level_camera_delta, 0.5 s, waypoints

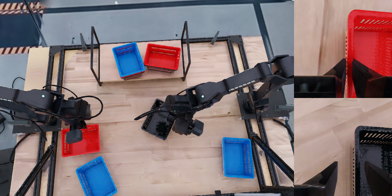R 101 889 199, -34 87 -35, -89 -18 43, 30. L -273 890 208, 31 94 -16, 15 -22 -97, 5. Camera 966, -1 94 35, 100 1 0

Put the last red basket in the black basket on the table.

R550480470490489492501 L550470515500479499495
